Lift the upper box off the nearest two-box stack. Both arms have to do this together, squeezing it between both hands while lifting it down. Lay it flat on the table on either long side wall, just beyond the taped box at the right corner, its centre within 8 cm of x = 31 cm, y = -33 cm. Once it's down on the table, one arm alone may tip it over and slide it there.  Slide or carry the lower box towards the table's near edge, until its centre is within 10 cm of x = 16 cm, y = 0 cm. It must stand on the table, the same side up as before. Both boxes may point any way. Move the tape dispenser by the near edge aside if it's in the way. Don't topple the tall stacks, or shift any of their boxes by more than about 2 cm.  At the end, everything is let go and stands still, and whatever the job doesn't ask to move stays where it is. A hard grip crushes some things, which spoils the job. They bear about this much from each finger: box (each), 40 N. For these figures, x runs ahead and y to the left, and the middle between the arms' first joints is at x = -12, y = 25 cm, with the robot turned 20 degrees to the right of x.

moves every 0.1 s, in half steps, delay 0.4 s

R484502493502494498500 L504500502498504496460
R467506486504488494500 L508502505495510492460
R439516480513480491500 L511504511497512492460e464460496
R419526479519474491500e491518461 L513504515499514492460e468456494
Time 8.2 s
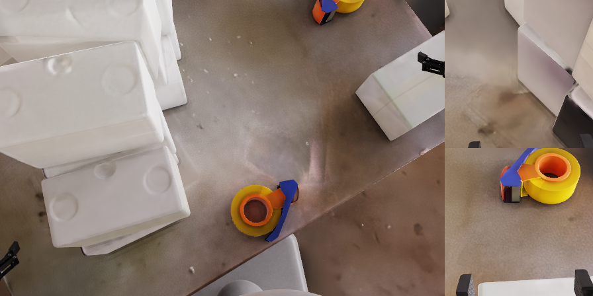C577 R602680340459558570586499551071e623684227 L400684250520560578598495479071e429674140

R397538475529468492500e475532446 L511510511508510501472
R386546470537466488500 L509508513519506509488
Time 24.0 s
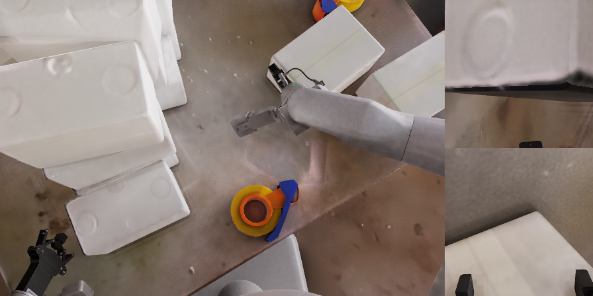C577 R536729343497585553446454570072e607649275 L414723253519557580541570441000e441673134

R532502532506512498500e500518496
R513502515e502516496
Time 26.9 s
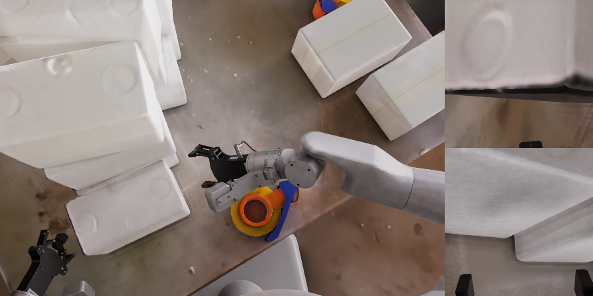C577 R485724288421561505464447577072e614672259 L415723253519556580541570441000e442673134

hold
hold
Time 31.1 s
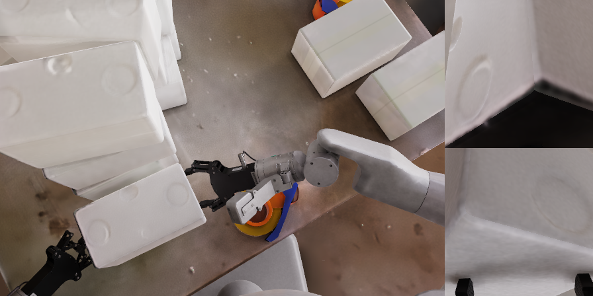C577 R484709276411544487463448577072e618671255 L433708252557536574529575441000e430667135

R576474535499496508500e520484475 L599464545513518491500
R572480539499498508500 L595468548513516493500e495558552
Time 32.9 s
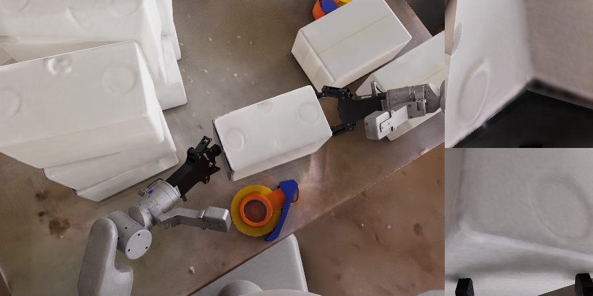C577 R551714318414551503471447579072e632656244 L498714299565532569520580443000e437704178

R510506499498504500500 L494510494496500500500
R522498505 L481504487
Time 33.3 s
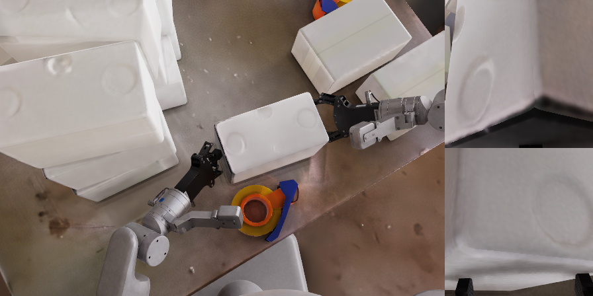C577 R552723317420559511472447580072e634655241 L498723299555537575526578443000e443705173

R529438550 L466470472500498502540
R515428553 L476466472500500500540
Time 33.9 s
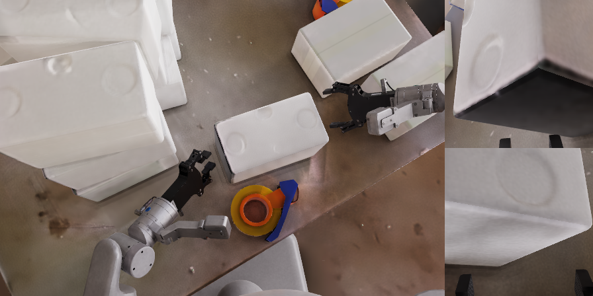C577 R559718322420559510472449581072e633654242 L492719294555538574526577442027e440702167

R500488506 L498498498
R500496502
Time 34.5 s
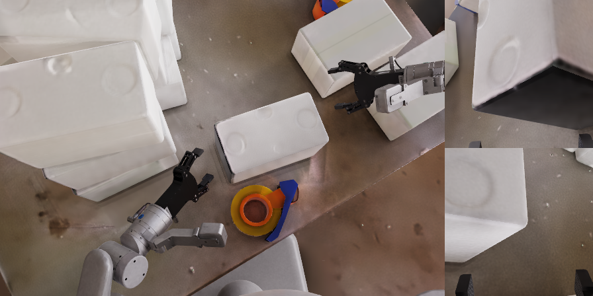C577 R559707329420559511473448581072e632655246 L490714290555539574526577441070e438700164

hold
hold
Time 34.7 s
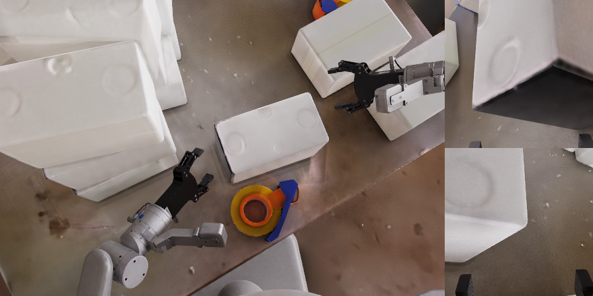C577 R559707329420559511473448581072e632655246 L490714290555539574526577441070e438700164

hold
hold
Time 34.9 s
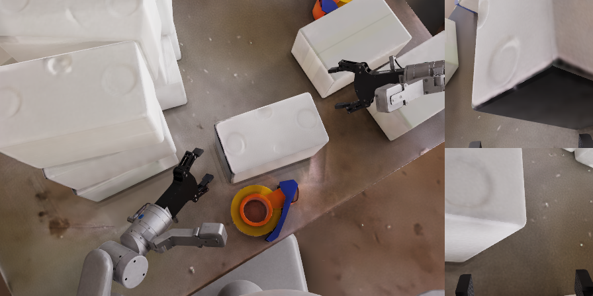C577 R559706329420559511473448581072e632655246 L490714290555539574526577441070e438700164

hold
hold
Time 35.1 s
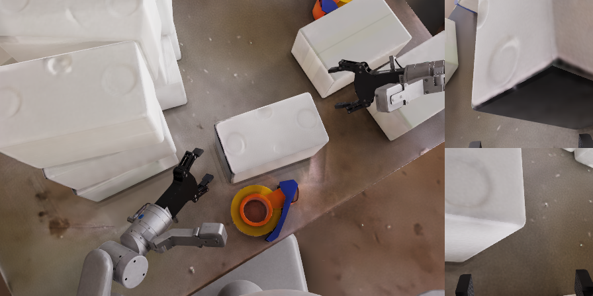C577 R559706330420559511473448581072e632655246 L490714290555539574526577441070e438700164

hold
hold
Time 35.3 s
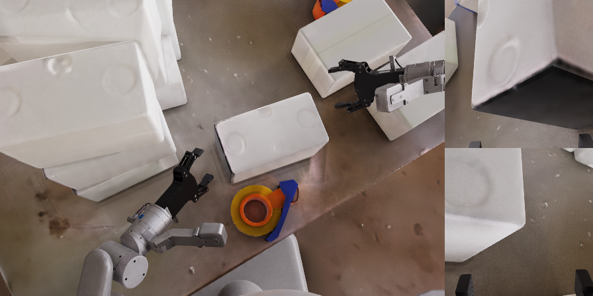C577 R559706330420559511473448581072e632655246 L490714290555539574526577441070e438700164

hold
hold
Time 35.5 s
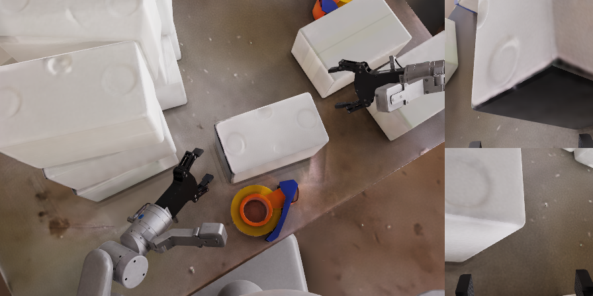C577 R559706330420559511473448581072e632655246 L490714290555539574526577441070e438700164

hold
hold
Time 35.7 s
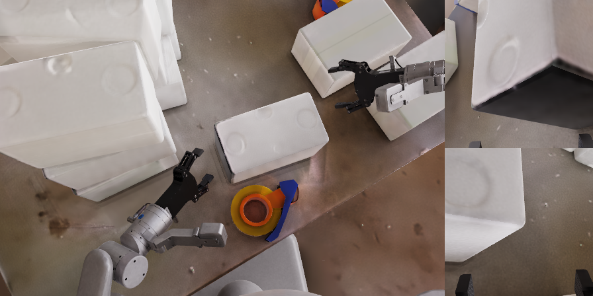C577 R559706330420559511473448581072e632655246 L490714290555539574526577441070e438700164

done
